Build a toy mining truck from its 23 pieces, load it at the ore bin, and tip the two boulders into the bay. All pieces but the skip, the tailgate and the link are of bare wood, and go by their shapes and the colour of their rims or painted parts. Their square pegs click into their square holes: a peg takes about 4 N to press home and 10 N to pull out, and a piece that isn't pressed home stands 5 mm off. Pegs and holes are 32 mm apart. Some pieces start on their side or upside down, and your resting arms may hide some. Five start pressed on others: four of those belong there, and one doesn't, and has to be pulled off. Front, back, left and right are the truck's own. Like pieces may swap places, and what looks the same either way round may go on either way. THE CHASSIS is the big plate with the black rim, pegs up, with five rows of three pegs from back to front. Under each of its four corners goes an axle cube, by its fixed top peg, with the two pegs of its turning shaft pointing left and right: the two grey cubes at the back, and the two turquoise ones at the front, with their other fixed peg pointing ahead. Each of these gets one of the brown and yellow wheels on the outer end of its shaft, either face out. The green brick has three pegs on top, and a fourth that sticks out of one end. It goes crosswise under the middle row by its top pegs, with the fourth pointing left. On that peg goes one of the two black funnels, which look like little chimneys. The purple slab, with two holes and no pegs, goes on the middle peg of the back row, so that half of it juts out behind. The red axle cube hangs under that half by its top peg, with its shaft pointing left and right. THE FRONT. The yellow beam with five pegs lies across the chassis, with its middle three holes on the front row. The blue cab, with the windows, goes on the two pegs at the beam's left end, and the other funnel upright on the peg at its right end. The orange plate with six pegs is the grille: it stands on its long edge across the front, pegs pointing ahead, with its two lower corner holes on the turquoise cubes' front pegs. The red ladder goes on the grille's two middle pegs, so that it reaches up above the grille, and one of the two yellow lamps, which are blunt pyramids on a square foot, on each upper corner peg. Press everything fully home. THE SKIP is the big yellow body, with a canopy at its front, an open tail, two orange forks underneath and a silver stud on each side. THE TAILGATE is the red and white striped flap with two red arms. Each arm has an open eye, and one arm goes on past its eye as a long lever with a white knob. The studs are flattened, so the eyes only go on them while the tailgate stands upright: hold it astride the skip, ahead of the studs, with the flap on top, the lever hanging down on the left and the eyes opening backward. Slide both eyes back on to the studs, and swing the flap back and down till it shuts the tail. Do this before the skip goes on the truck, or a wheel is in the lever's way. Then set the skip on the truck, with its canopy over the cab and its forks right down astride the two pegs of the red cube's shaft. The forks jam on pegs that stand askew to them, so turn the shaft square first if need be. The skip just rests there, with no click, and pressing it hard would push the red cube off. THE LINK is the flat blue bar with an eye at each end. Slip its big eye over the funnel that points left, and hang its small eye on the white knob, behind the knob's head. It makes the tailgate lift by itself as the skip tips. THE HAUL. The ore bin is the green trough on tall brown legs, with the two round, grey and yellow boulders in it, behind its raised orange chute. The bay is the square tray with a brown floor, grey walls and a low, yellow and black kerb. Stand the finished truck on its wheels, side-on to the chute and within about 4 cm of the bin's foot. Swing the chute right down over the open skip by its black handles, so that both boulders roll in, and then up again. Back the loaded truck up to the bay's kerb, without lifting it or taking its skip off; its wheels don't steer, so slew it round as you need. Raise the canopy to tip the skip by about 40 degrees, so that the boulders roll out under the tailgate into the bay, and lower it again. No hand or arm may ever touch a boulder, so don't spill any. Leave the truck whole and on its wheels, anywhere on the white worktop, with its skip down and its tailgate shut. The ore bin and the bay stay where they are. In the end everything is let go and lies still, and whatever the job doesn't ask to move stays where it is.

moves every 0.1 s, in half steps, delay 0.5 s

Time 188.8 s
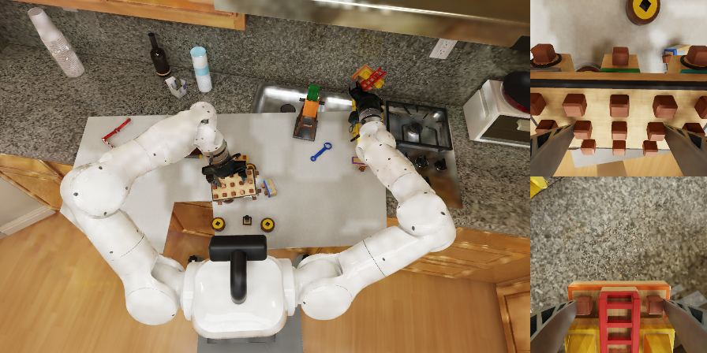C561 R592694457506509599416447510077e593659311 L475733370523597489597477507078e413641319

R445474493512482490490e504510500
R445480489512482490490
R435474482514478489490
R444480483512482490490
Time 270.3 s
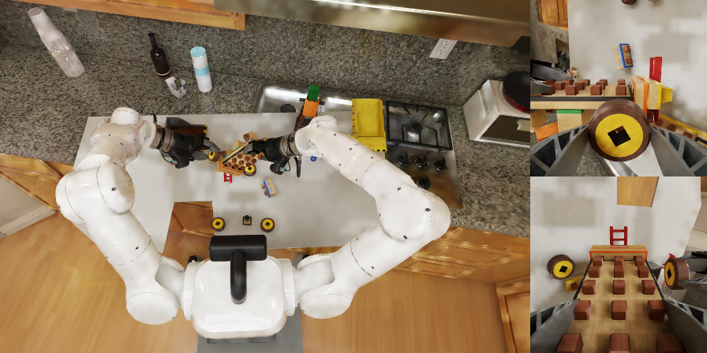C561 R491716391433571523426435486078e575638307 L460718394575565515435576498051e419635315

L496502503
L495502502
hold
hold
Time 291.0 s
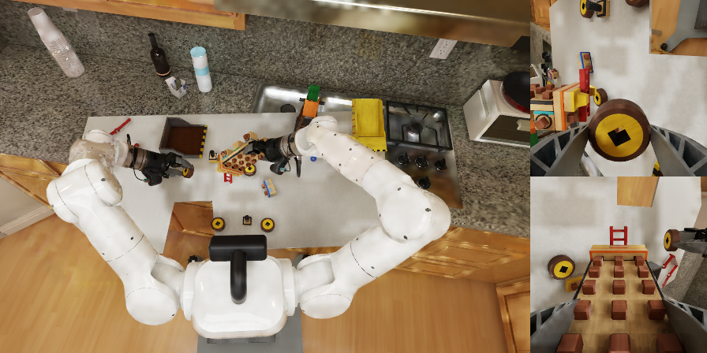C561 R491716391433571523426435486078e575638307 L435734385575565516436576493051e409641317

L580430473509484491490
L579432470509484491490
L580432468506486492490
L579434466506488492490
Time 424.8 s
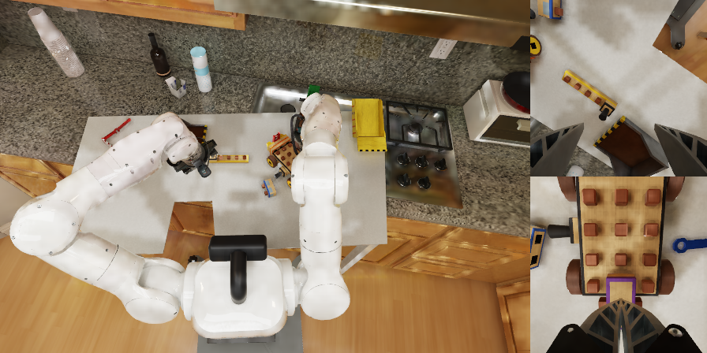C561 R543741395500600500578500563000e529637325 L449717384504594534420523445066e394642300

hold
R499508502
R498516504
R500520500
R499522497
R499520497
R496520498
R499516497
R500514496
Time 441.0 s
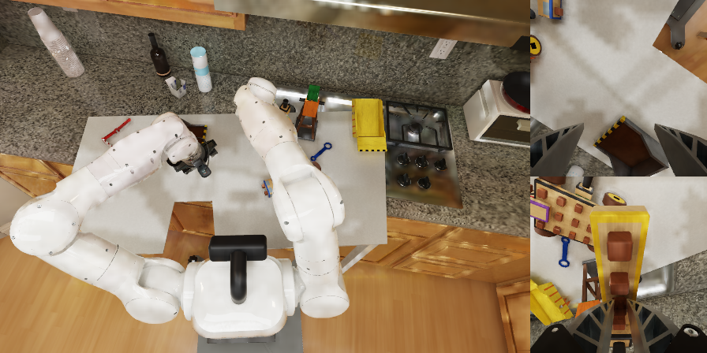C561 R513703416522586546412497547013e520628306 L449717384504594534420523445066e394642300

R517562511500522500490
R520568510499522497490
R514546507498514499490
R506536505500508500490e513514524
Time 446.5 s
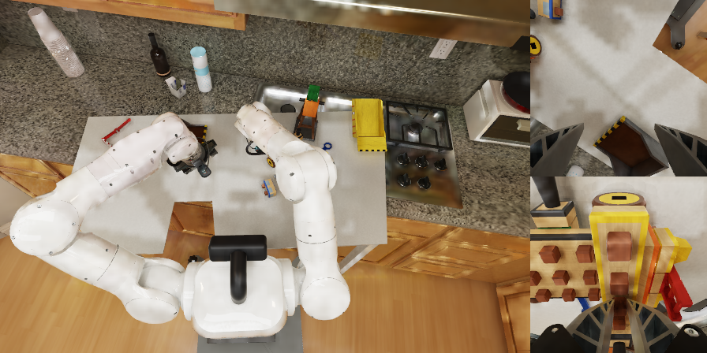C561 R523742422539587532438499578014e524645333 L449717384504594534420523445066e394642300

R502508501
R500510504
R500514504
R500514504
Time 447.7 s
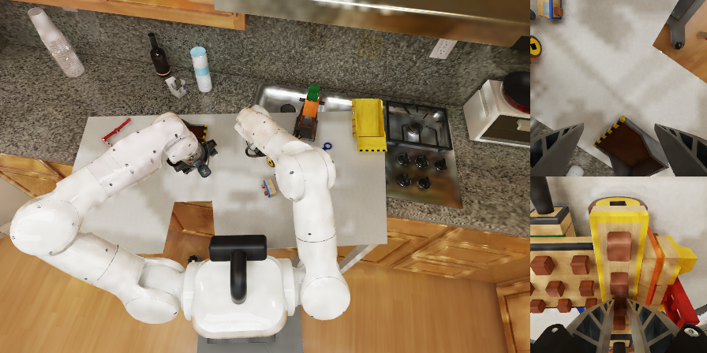C561 R523745422538586533438498578014e524647334 L449717384504594534420523445066e394642300

R502516487
R504508493498500499490
R504502497
R505498498500502500490
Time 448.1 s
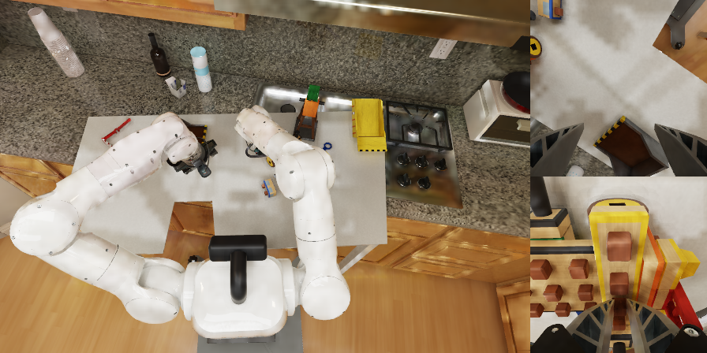C561 R522746422538587532437498578013e524647335 L449717384504594534420523445066e394642300

hold
hold
hold
hold
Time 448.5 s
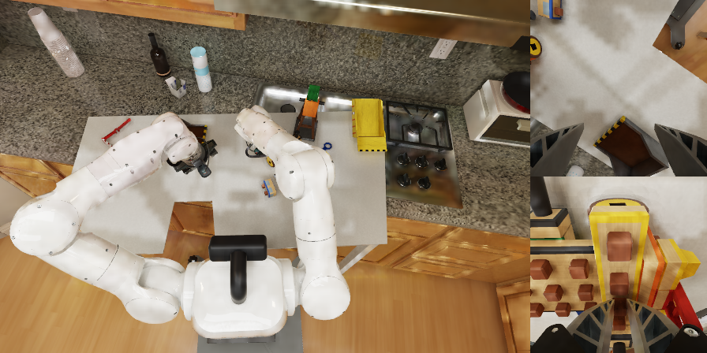C561 R522746422538587532437499578013e524647335 L449717384504594534420523445066e394642300

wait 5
R500500500500500500520
R500500500500500500520
R500500500500500500516
hold
hold
hold
hold
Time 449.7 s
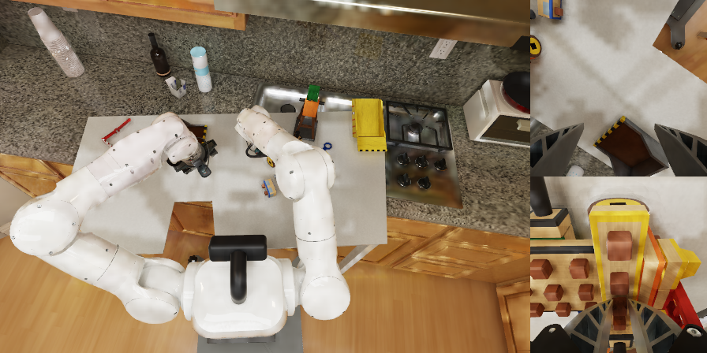C561 R523746422538587532438499578023e524647335 L449717384504594534420523445066e394642300

R488474492 L476500499501498503500
R477446484 L450500498500496504500
R472436484 L442500496
R473450469500504504500 L440500495500496504500
R473458451497510510500 L434500494502494505500e482508469
R477468455496510509500 L446500496e489502472
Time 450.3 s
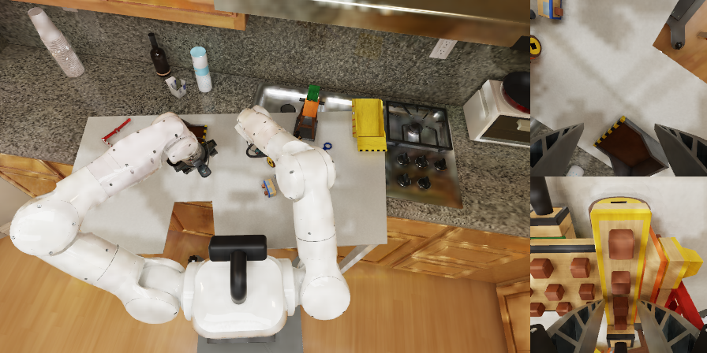C561 R523746421539587531438499579031e524646334 L449717384503594534420523445066e393643300

R478490454496512509540 L474500498
R473512442495514511540 L494500499
R475518438493512510540
R474522440494512508522
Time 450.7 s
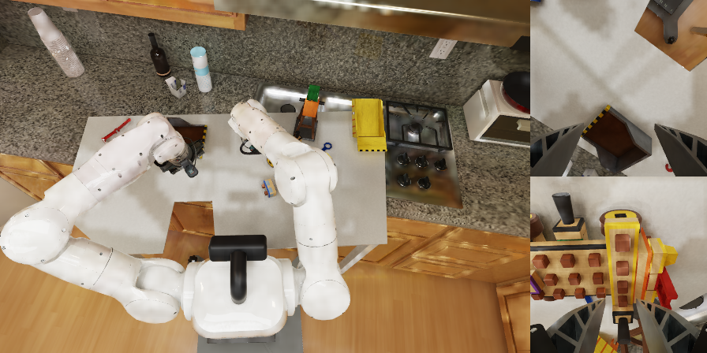C561 R518735416537588530440498580031e523642329 L437717383499594534421520443066e389645296

R473526438496514509510 Le511488496
R475526443496512509500 Le512486495
R477530446494512508500
R476534448494512508500
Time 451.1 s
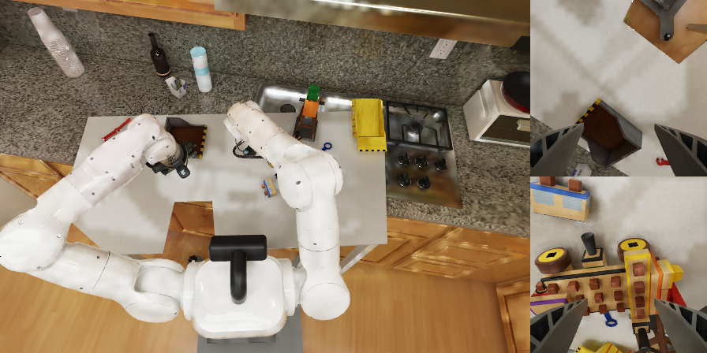C561 R513734405534591523448497586071e524638325 L432717383498594534421520442066e388645293

R477534451495510506500
R486522469497506505500
R491522482498504504500
R495526488 Le511488496
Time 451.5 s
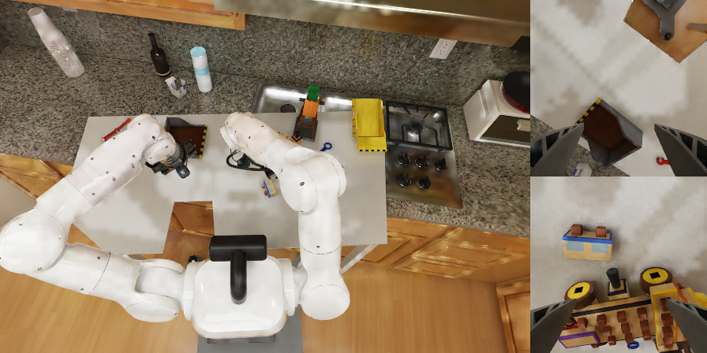C561 R508739393530594517457498590086e525636323 L432716383498594535421520442066e389644292

R494530486497502501500 Le513488497
R494526486497502501500
R494520490
R495516491499502502500
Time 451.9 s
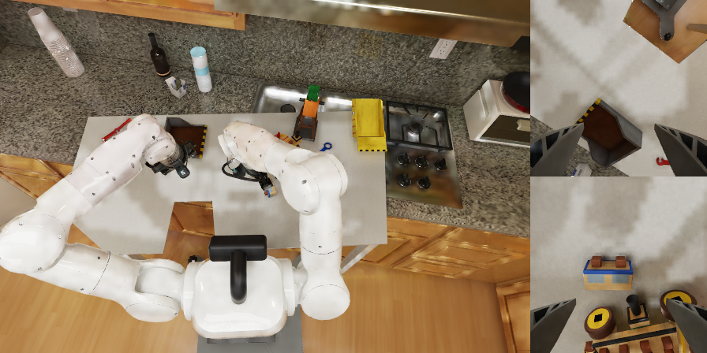C561 R505745385527596512464498593086e526636323 L432717383498594534421520442066e389644292

R495516491
R496516494e491502500
R496516494497502501500
R500512496
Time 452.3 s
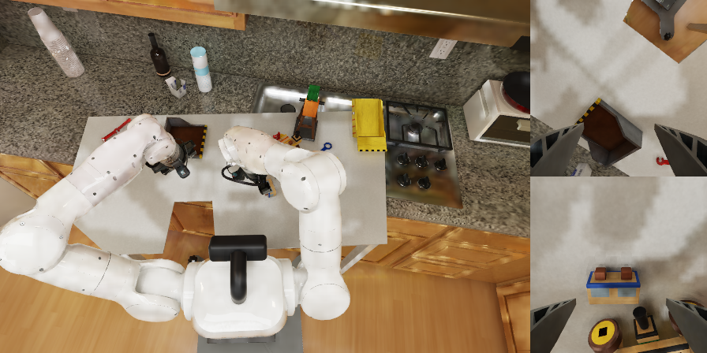C561 R504750383526596511466499594086e526637325 L432717383498594534421520442066e390643291

R498506499
Le507492499
Le507492499
hold
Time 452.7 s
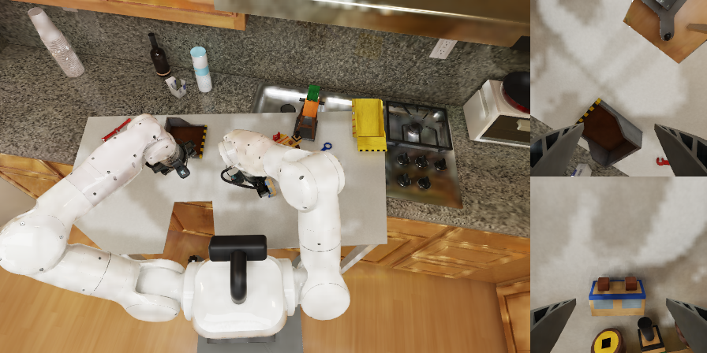C561 R503753381525596510467499594086e525637325 L432717383498594534421520442066e390642291

hold
hold
R511506505499498502500
R521512508499494502500
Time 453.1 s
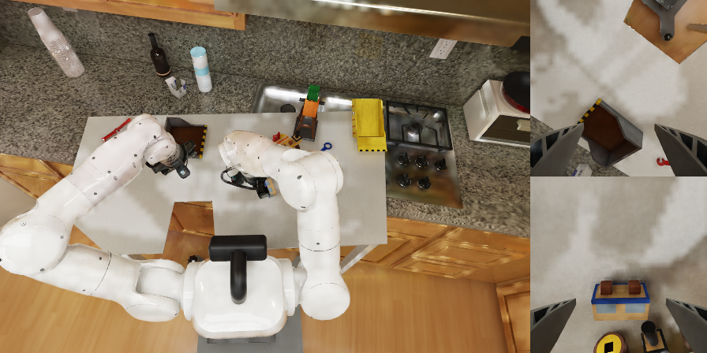C561 R503754381525596509467500594086e525638326 L432717383498594534421520442066e391642291

R522522506
R513530500
R510526498
R507520499
R506516501
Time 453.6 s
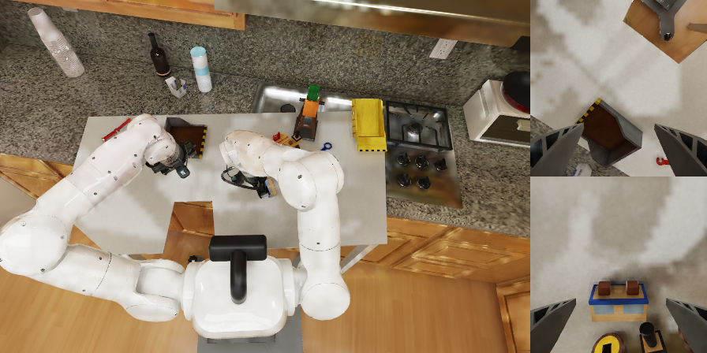C561 R504754382524597509466500594086e525638326 L432717383498594534421520442066e391642291

R506516501
R507516499
R507516499
R507514499
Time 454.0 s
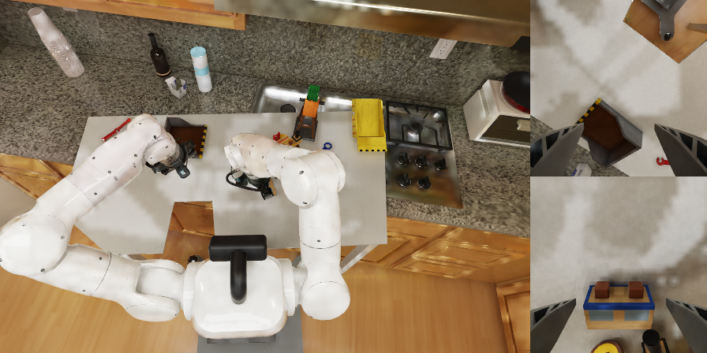C561 R506759382524597509465500594086e526640328 L432717383498594534421520442066e391642290

R506512501
R504506500
R504502500
R503500499500500500460
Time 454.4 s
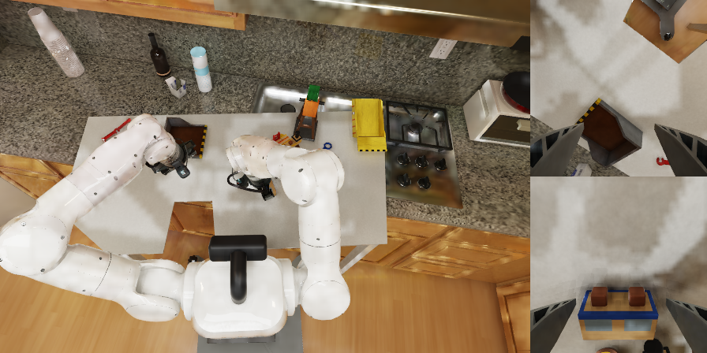C561 R507762383524597509465500594086e526641329 L432717383498594534421520442066e391642290

R503500499500500500460
R503500499500500500460
R502500501500500500460
R502500501500500500460
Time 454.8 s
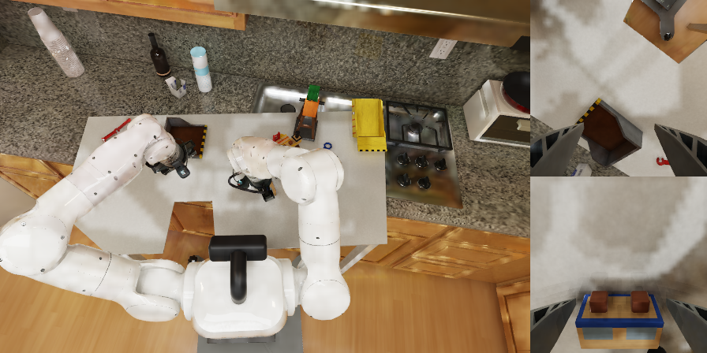C561 R507764383524597509465500594086e526642330 L432717383498594534421520442066e391642290

R502500501500500500460
hold
hold
hold
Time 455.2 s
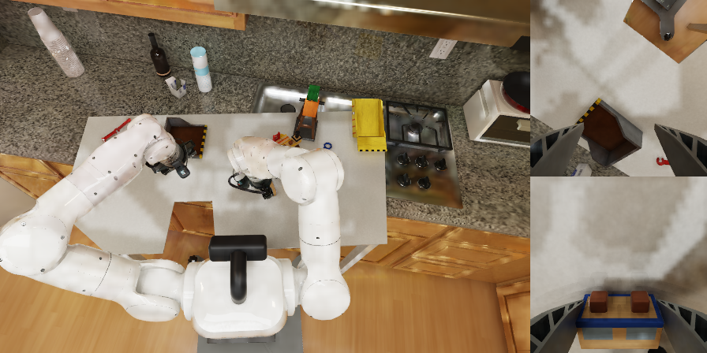C561 R507764383524597509465500594063e527642330 L432717383498594534421520442066e391642290

hold
R502454501504502502490
R502408501504504504490
R498408513516512512490
R499438515523518520490
R505460512522520522490
R505466512522520522490
R506472514522520524490
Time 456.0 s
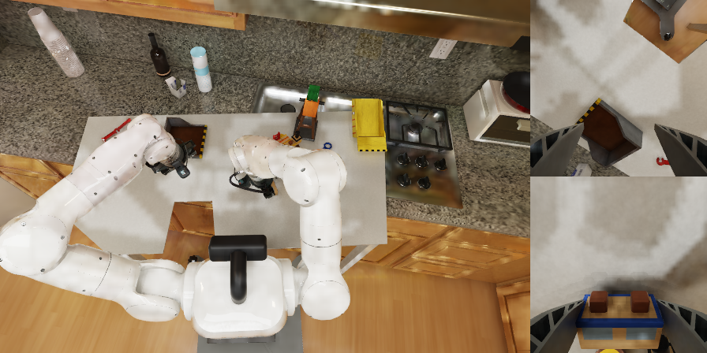C561 R508759383524597509466499594063e529639328 L432717383498594534421520442066e391642290

R506474514521518526490
R506476514521520526490
R509478513518520527490e556498467
R509480513517518529490e555502469
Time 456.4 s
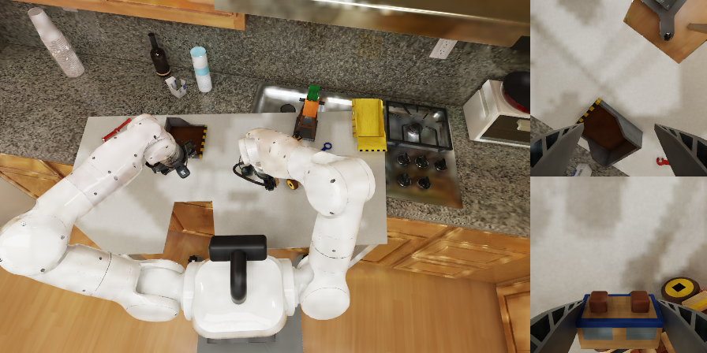C561 R509746386512597522480480596063e540632319 L432717383498594534421520442066e391642290

R510480516517518529490
R508484515514518529490
R506484514514518529490
R508484515514518531490
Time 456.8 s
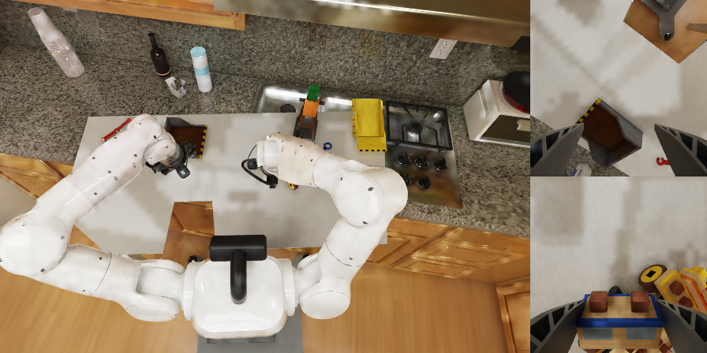C561 R510741390498593536499464593063e554631313 L432717383498594534421520442066e391642290

R505484516513516533490
R507484517513516533490
R507484517513516533490
R508484515510514534490
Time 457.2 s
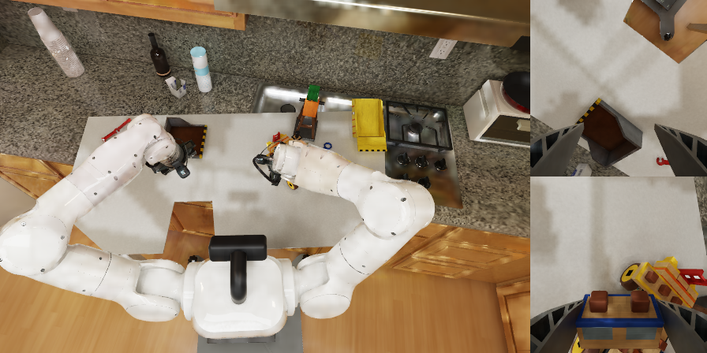C561 R512737394485586548520455587064e566633307 L432717383498594534421520442066e391642290

R508484515509512536490
R509484518509512536490
R509488518509512536490
R506488519508510538490
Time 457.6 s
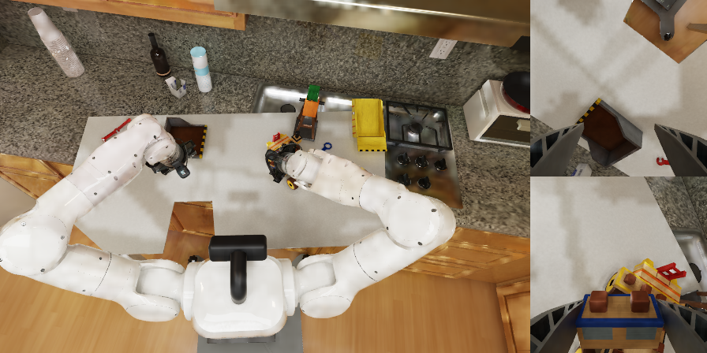C561 R514734398472576559541454579064e579639303 L432717383498594534421520442066e391642290

R507490517506510537490
R511490519506508537490
R511492519506508538490
R513498520506508538490e526552493
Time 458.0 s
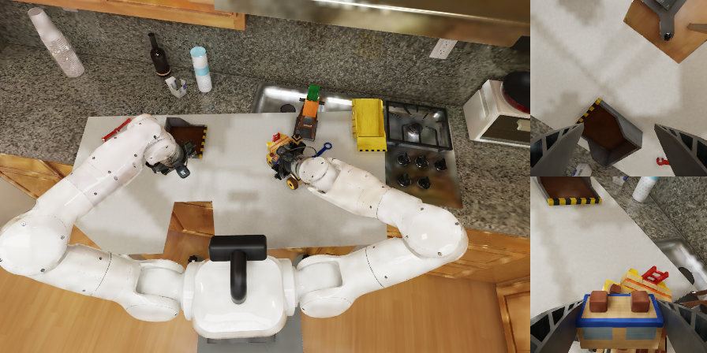C561 R515731401460562567559462571064e591649299 L432717383498594534421520442066e391642290

R511504519504506538490e521550499
R509514513502502528490
R508516511501502516490
R505514507501502512490
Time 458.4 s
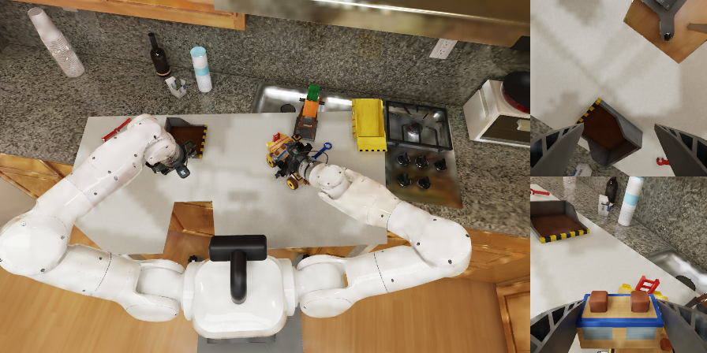C561 R516729405449546572572477565064e599661296 L432717383498594534421520442066e391642290

R504510506501500512490
R504512506501500512490
R504512506501502512490
R503506504501500507490
